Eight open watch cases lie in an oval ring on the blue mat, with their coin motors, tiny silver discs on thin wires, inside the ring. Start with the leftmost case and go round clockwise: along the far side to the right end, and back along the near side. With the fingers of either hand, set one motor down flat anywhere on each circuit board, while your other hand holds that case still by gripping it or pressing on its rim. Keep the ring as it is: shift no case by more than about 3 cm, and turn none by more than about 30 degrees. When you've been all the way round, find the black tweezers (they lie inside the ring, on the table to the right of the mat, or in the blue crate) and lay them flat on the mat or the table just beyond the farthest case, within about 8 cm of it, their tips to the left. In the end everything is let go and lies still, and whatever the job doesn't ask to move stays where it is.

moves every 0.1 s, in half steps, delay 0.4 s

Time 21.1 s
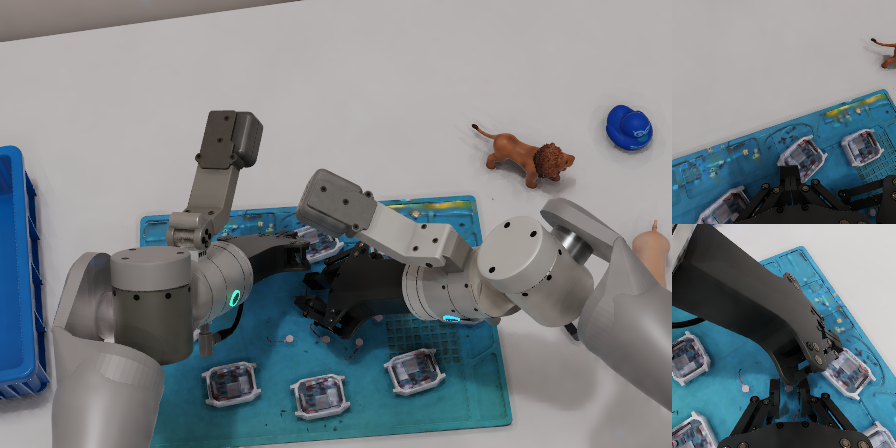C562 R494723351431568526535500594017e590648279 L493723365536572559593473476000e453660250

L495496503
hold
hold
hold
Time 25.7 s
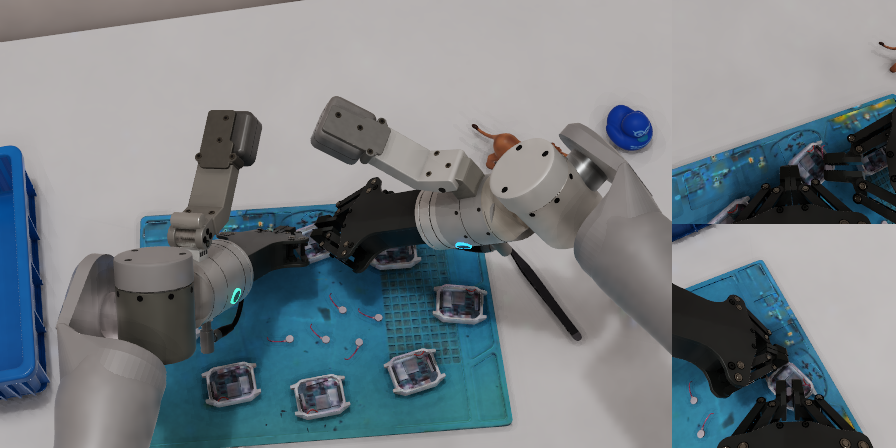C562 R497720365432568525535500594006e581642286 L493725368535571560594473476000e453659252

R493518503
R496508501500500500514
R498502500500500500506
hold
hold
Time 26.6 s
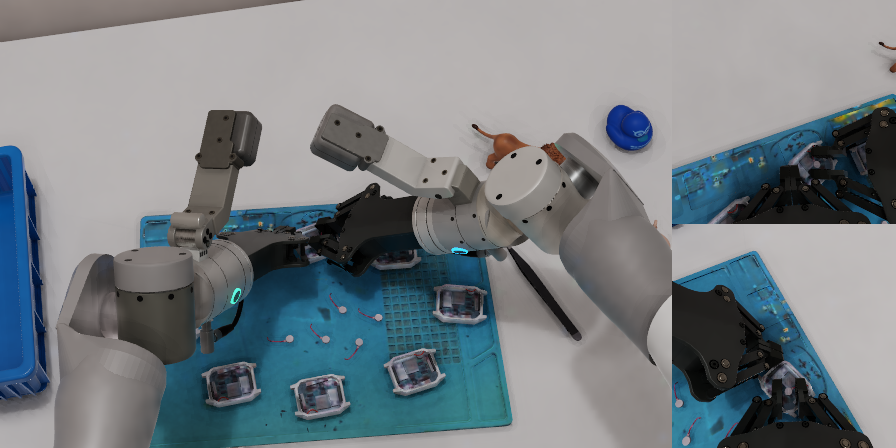C562 R497724366432569526535500594013e574641286 L493725368535571560594473476000e453659252

R509466495
R522476499496510501500 L498478498
R531494498490520502500 L498452498
R541502498485528504488 L503456496505510505500
R547502499483532504488 L507478493509520507500
R551502497483534506495 L513496480508528511500
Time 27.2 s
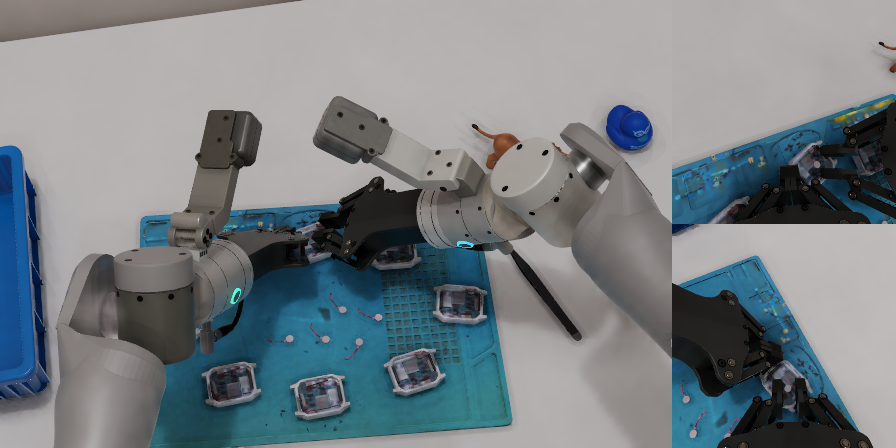C562 R498720366432569526536501593012e580642286 L493724367536572560593473476000e452659252

R549502497483534506500 L515492478510534512500
R551504497483534508500 L518490476513536510500
R549502497485536508500 L516492476513534510500
R543504498487530506500 L518494476513536510500
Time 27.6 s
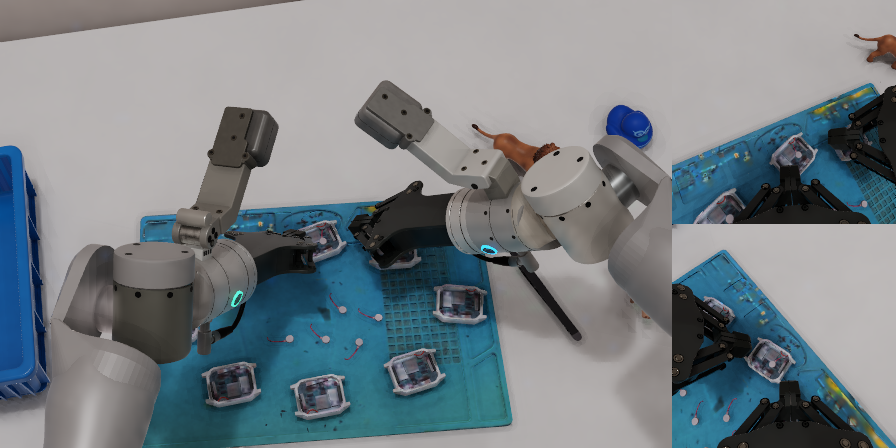C562 R508720367438571533557512581000e591646281 L496721363540572556591478464000e448658251

R531502497489522506500 L517494478515534508500
R518500499493512505500 L507492491511520506500
R507502497 L507496491510516503518
R500502498 L509492491512520504518
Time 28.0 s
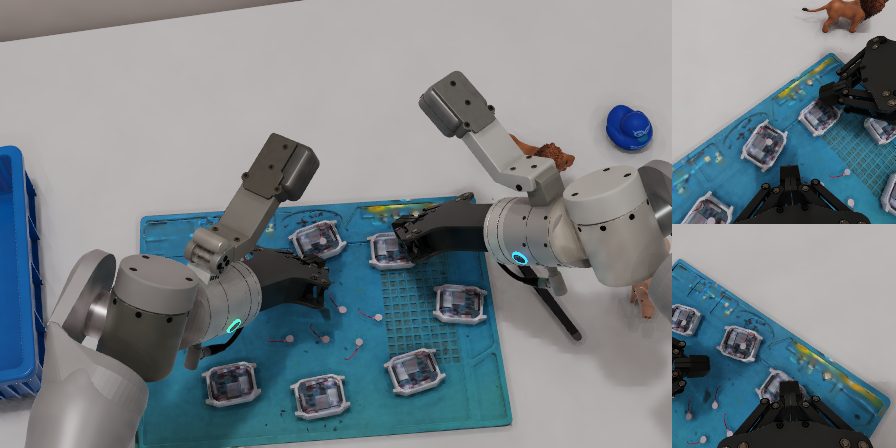C562 R517721367443572539573522565000e596650276 L501721357549572550581485442000e442656250

L508496489510520503514
L505494497508514503500
L500498500506508503500
L500500502506506501500
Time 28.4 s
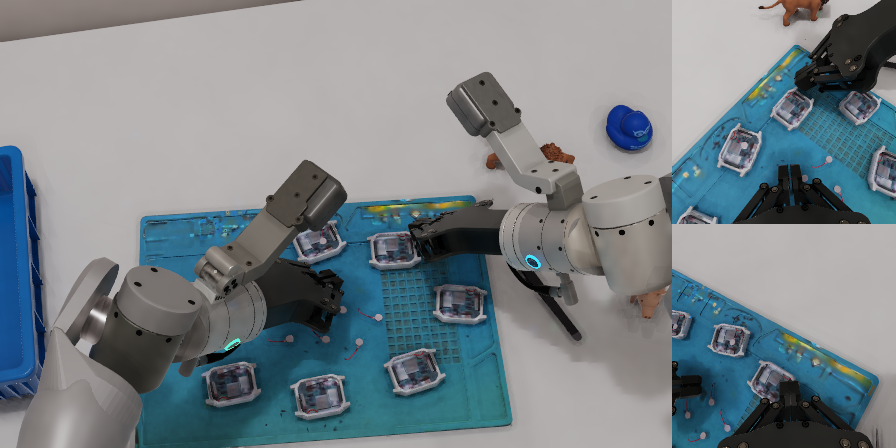C562 R520721366444572541577526559000e598651273 L504722353555570546570493429009e439654251

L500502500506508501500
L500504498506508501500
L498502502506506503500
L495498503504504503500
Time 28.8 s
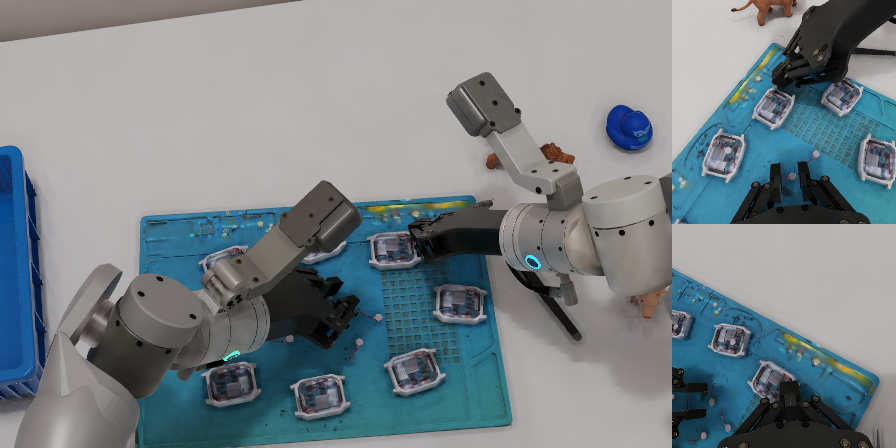C562 R520721366444572541577526559000e598652273 L506722350558569543563496422017e437654251

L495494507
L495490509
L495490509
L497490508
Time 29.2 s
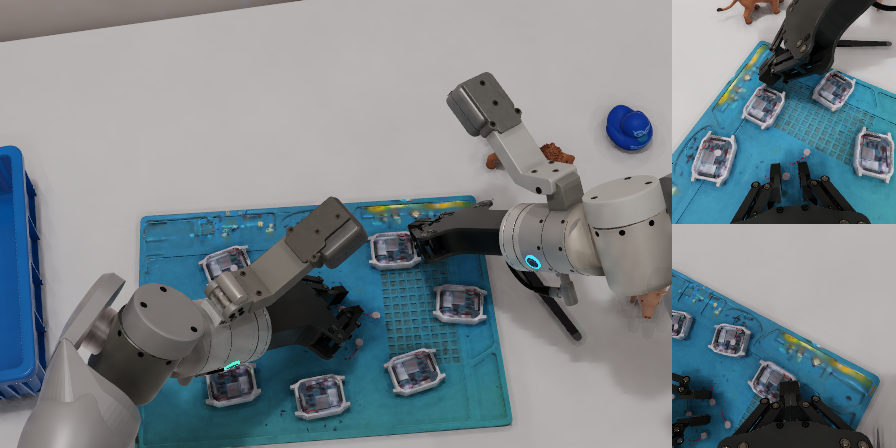C562 R520721366444572541577526559000e598652273 L507725349559569542559499419017e437653251

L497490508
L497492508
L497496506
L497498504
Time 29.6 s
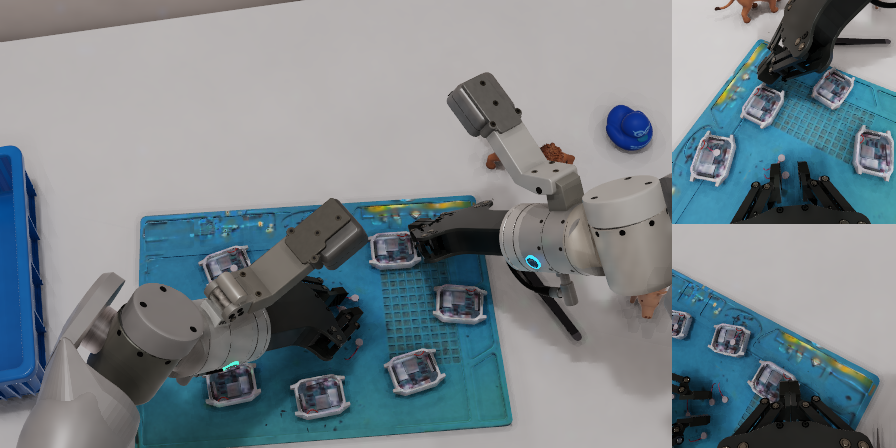C562 R520721366444572541577526559000e598652273 L507725349559569542558499419017e437653251

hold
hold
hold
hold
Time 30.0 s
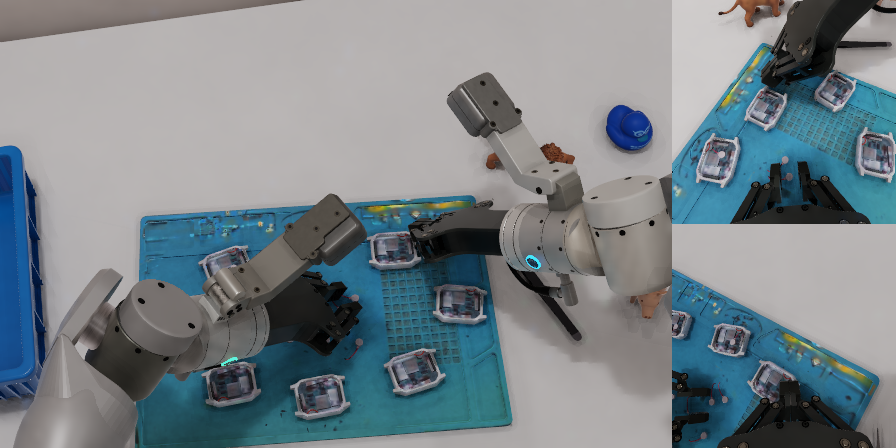C562 R520721366444572541577526559000e598652273 L507724349559568542558500419017e437653251

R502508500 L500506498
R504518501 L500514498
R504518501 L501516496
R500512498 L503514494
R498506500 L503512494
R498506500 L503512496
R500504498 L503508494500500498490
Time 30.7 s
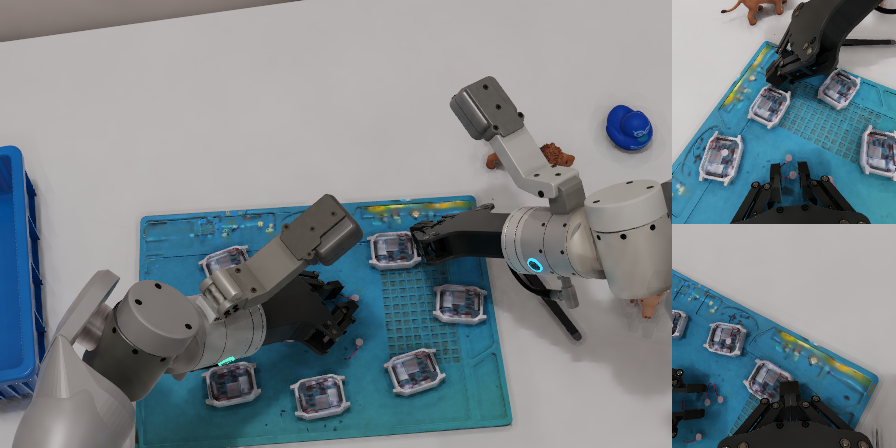C562 R521724366444572540577527558000e597652273 L506725350559568543558500419017e437653251

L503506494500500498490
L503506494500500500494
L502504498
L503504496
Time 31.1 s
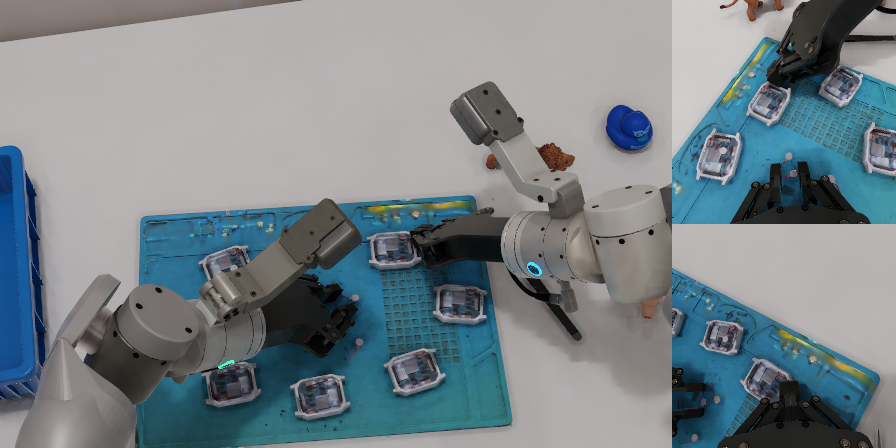C562 R521724366444572541577527558000e597652273 L506726350560568543558500419014e438653251

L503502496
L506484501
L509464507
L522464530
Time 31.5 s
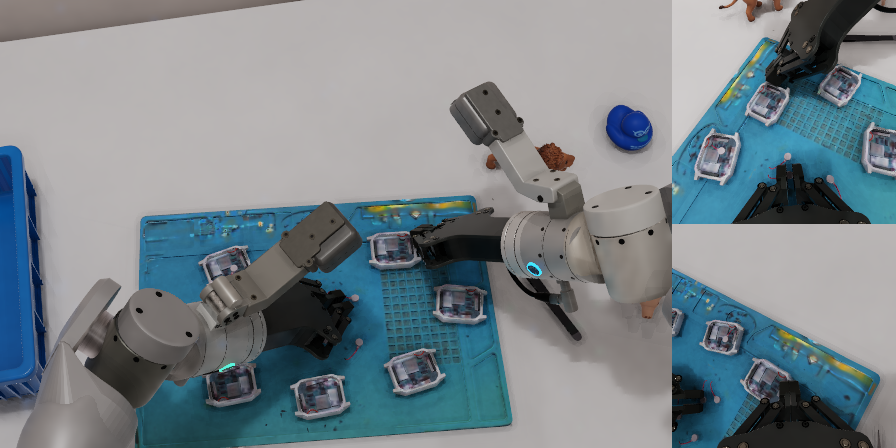C562 R521724366444572541577527559000e597652273 L506726350560568543558501419006e438653251

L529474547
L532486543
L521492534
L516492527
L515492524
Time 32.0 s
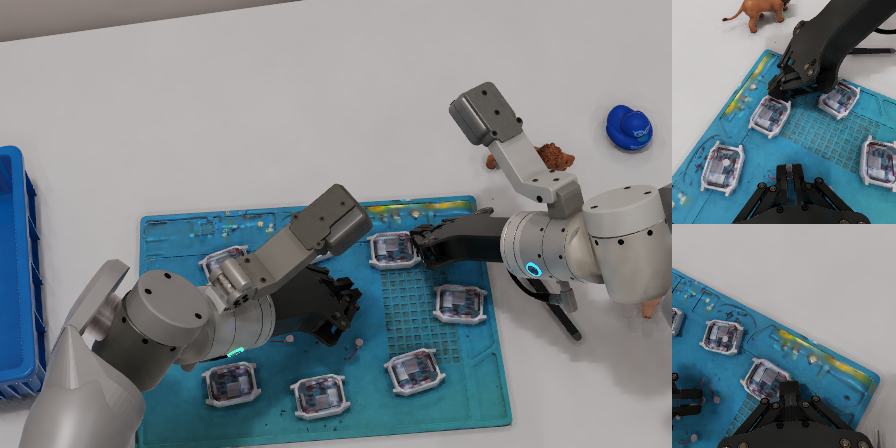C562 R521724366444572541577526559000e597652273 L509722352559568543558500419006e439653253

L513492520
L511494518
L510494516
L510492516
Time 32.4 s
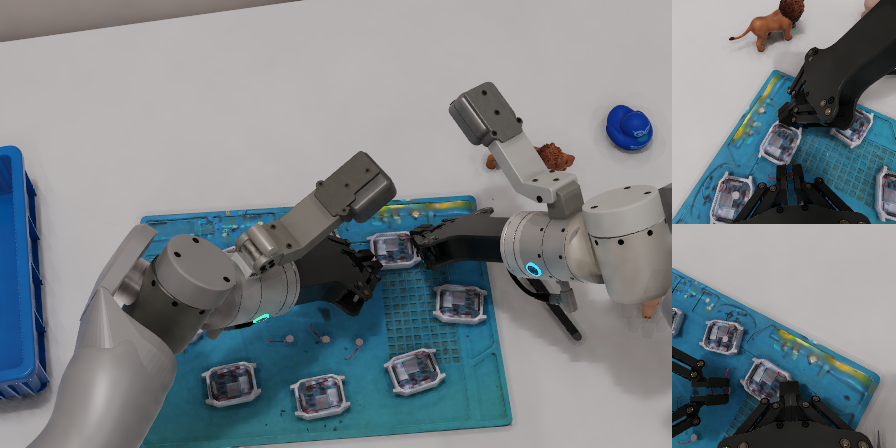C562 R521724366444572541577526559000e597652273 L513721358559568543558500419006e445651259

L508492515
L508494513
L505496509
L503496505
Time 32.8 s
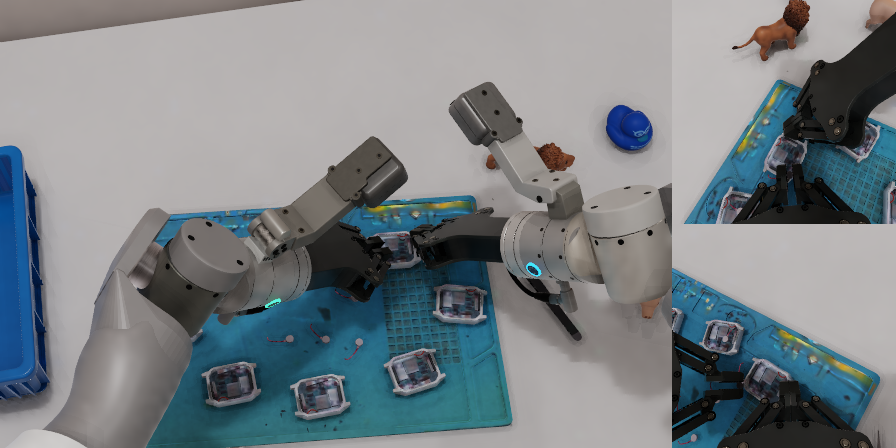C562 R521724366444572541577526559000e597652273 L516721361559568543558500419006e448650262

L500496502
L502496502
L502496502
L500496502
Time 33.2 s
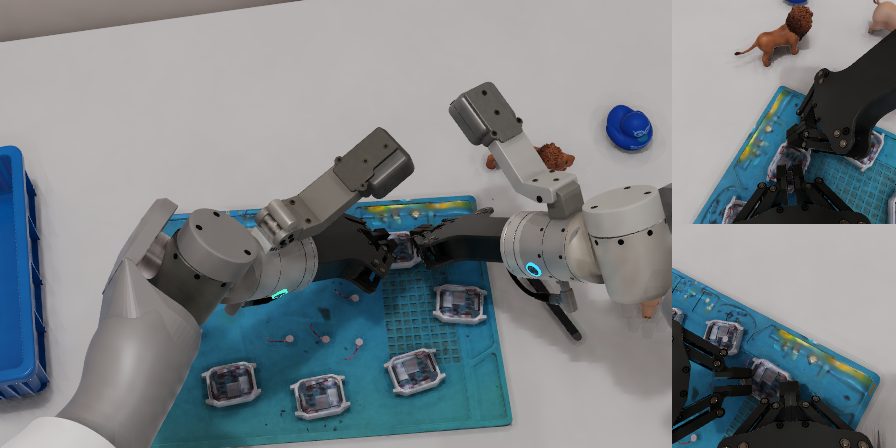C562 R521724366444572541577526559000e597652273 L517720363559568543558500419006e450649263

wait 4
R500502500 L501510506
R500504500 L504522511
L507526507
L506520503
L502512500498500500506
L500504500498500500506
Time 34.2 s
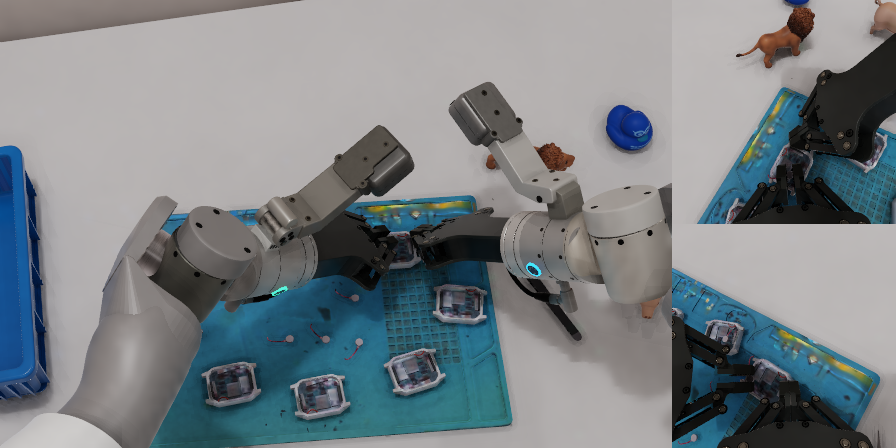C562 R521724366444572541577526559000e597652273 L517721364560568543558501419006e451649264

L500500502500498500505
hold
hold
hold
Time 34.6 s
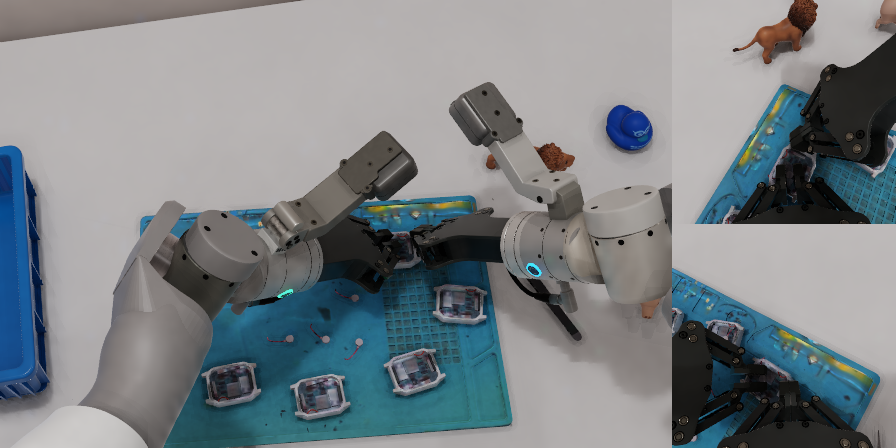C562 R521724366444572541576526559000e597652273 L518724365560568543558500419009e454649265

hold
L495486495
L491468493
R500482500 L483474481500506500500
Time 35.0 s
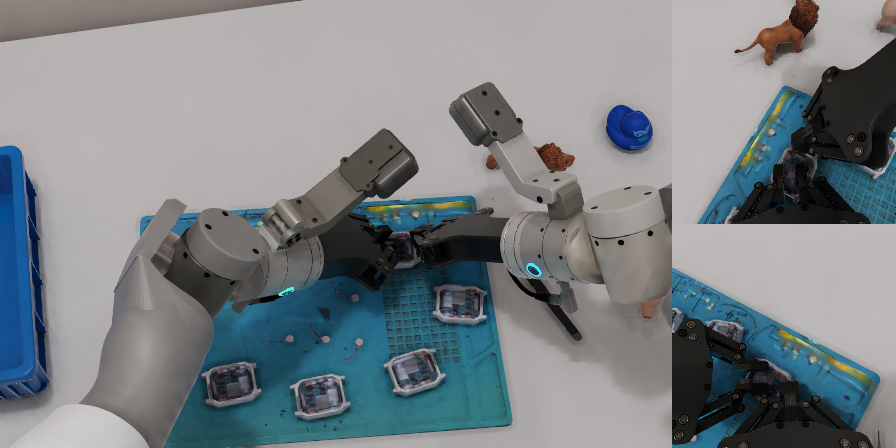C562 R521724366444572541576526559000e597652273 L518724365559568543558500419012e454649265

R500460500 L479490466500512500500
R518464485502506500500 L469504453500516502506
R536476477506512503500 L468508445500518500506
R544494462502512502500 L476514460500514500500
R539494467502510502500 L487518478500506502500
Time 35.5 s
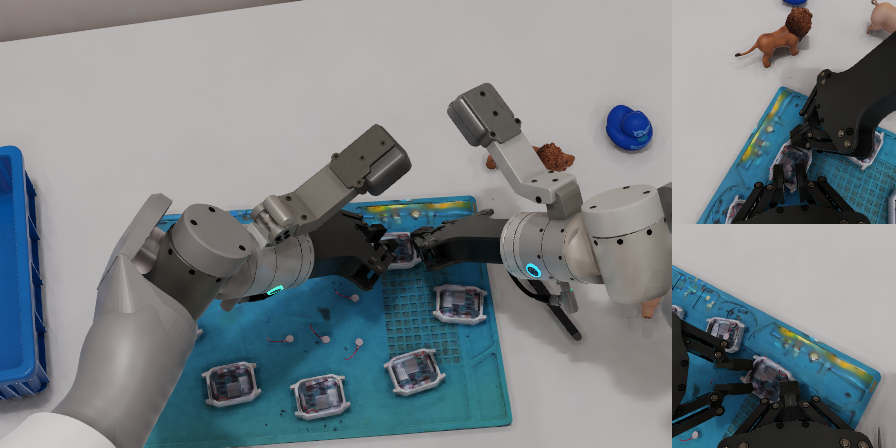C562 R521724365445573540577526559000e598652272 L515720362561568541557500418012e449649263

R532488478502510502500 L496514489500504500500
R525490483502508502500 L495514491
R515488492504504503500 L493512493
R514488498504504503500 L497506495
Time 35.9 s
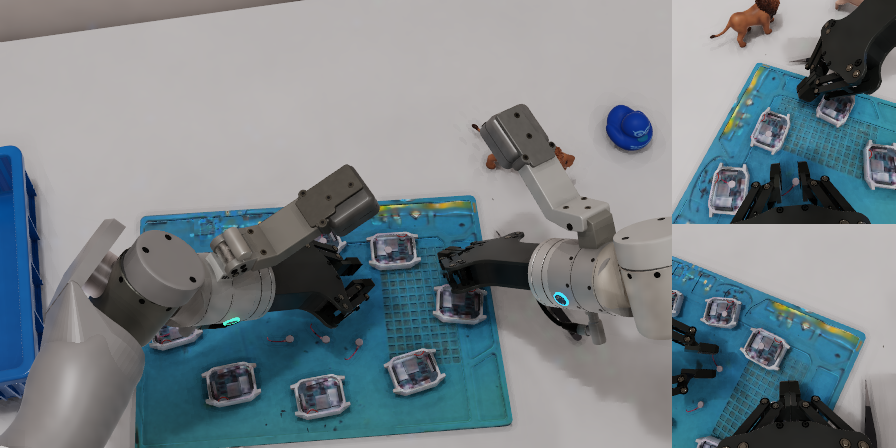C562 R528722358448573543580525554000e606655264 L510721354564568535548500412017e441649259

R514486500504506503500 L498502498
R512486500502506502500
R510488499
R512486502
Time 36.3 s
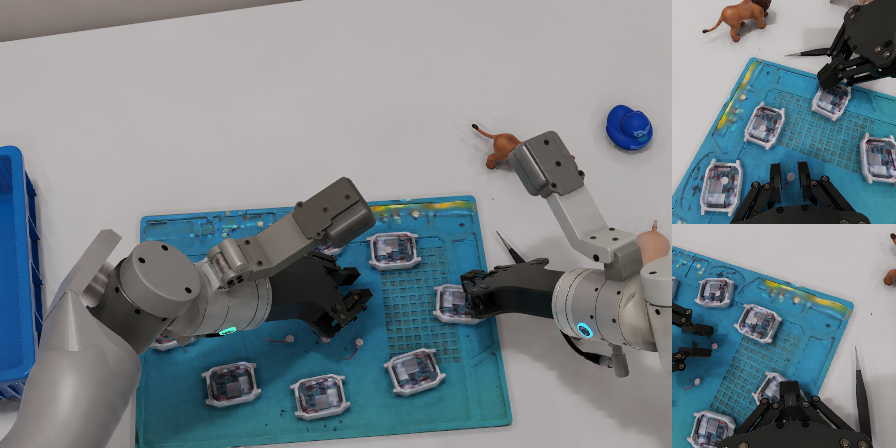C562 R532722353450574545582525551000e610656258 L510723353565568534547500412017e441650258

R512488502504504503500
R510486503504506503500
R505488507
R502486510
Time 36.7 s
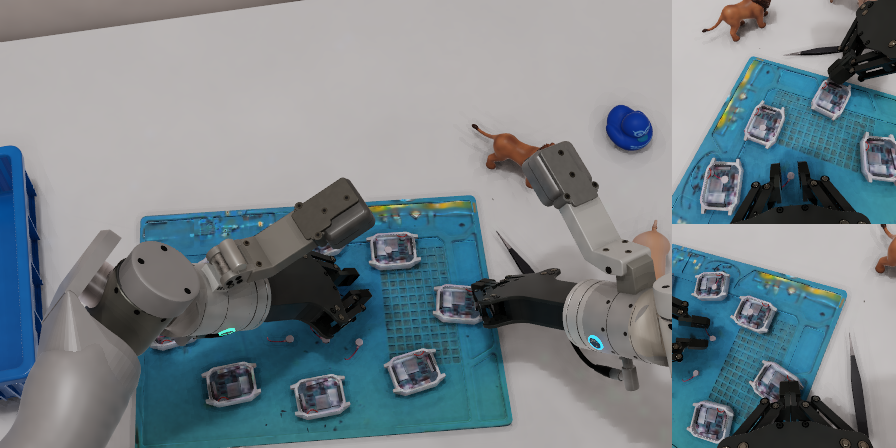C562 R535722351450574546583526549000e612656255 L509723352565568534547500412017e441650258

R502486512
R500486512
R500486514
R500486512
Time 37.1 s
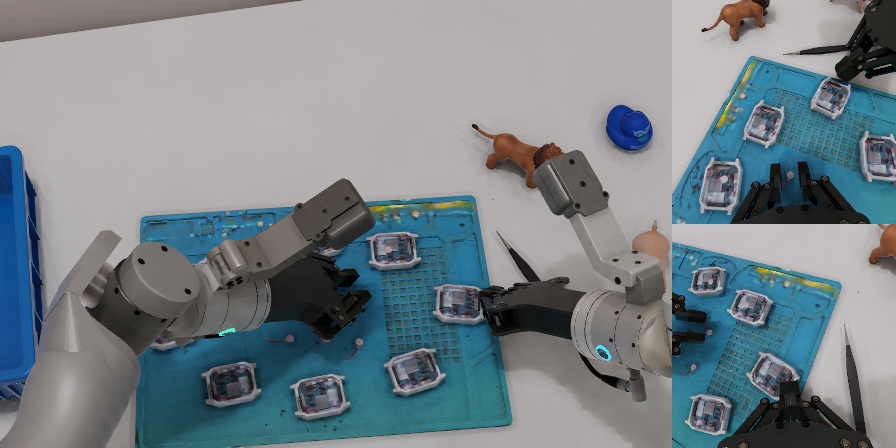C562 R536723349451574547584526547000e613657253 L509723352565568534547500412017e441650258

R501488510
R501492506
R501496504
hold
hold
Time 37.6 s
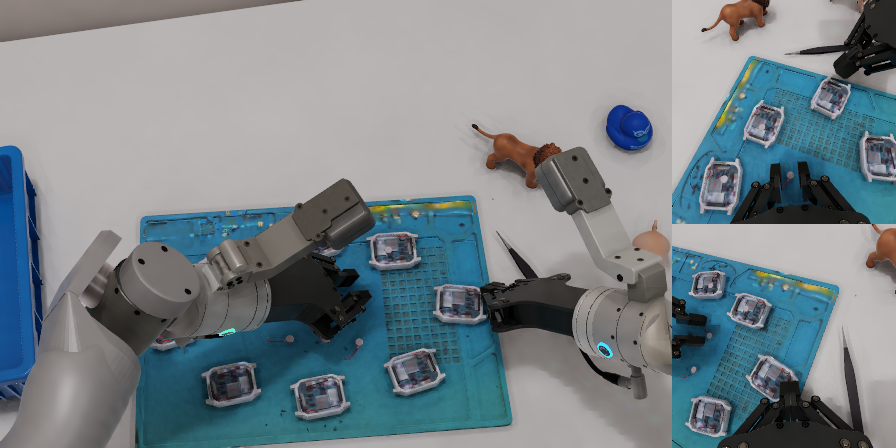C562 R536721350451573548584526547000e613657253 L509723352565568534547500412017e441650258

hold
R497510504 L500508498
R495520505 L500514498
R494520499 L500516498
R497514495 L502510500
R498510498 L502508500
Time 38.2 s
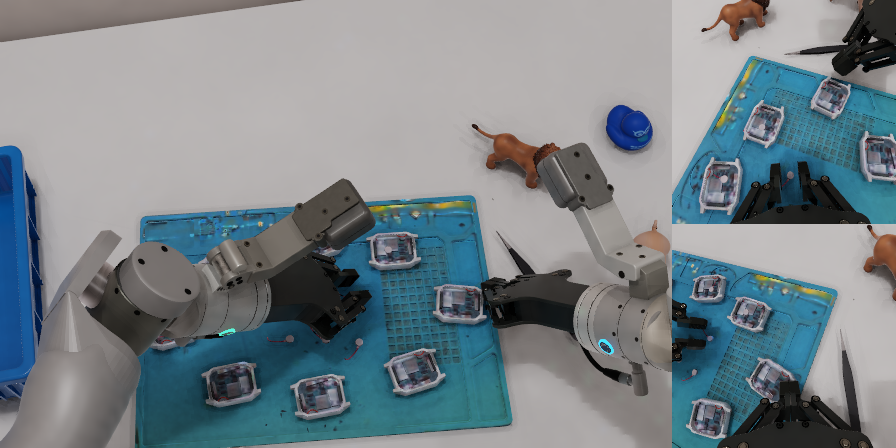C562 R537721351451572549584526547000e613657253 L509724352565568534547500412017e441650258

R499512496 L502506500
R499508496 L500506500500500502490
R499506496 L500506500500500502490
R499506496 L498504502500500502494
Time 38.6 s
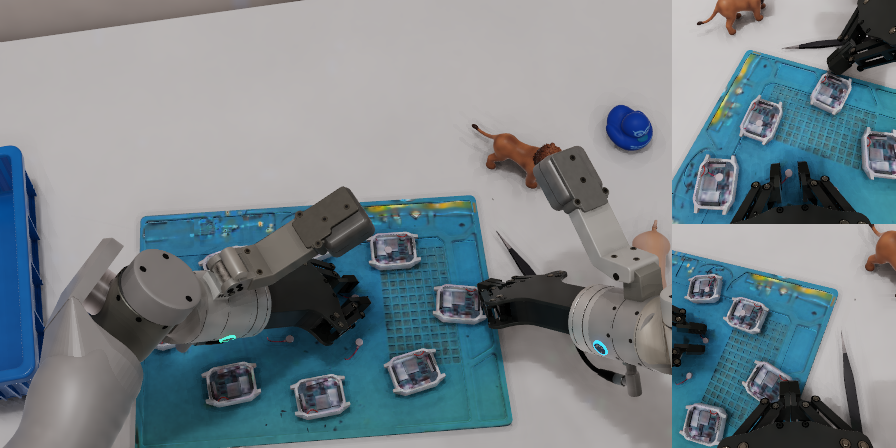C562 R536723352451572549584526547000e612657254 L509726352565568534547500412017e442650258

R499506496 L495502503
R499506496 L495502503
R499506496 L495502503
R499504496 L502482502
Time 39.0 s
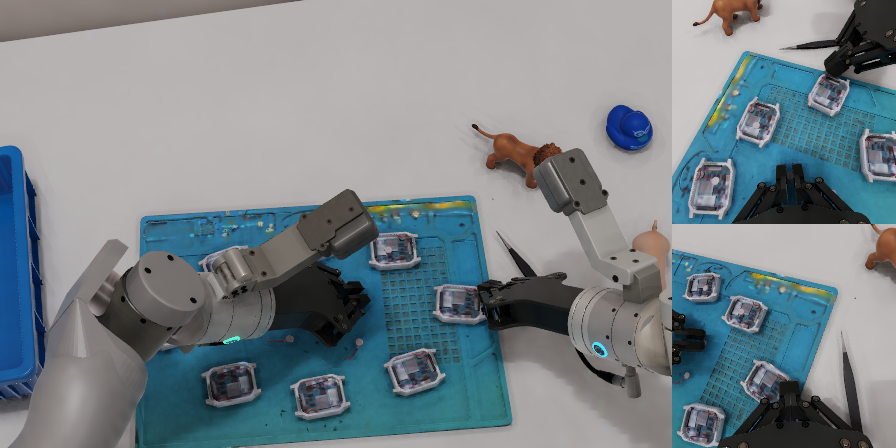C562 R536724352451572549584526547000e612657254 L510726352565568534546500411006e442650258

R498504498 L508464501
R498504498 L537464497
R498504498 L561476495
R498504498 L547488495
R498504498 L544494492
R498504498 L541496494
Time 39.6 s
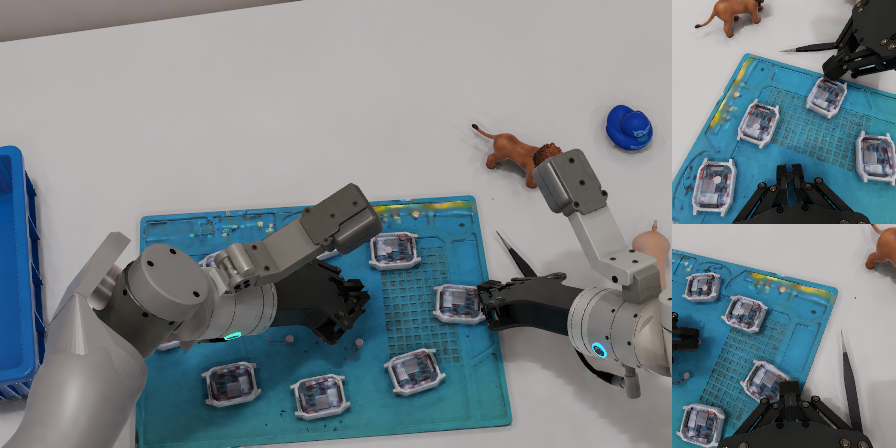C562 R536724352451572549584526547000e612657254 L511723351564569534547500412006e442650258

R498504498 L550492491
R498504498 L539494494
R498504498 L525496498
R498504498 L523496497
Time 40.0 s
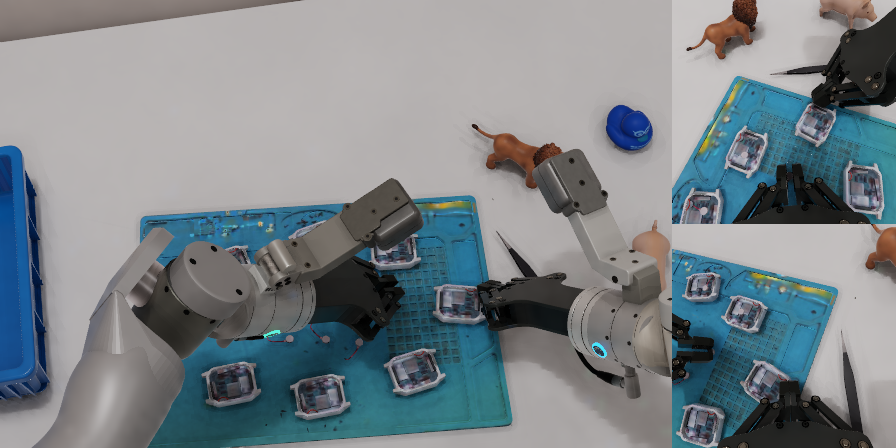C562 R536724352451572549584526547000e612657254 L520721351564569534547500412006e444651259

R499504496 L521498497
R499504496 L521496497
R498502498 L519496497
R498502498 L519496497
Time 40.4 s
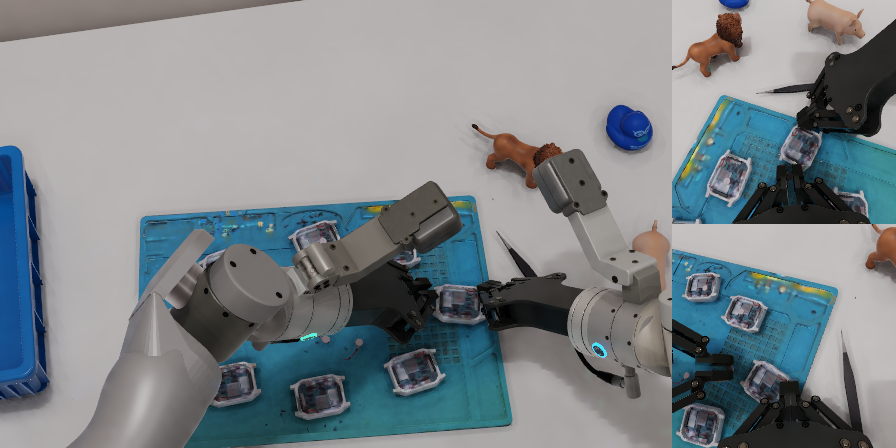C562 R536724352451572549584526547000e612657254 L526721350564569534547500412006e447652259

R499504496 L521496497
R499504496 L517498496
R498504498 L510498498
R498504498 L504498499
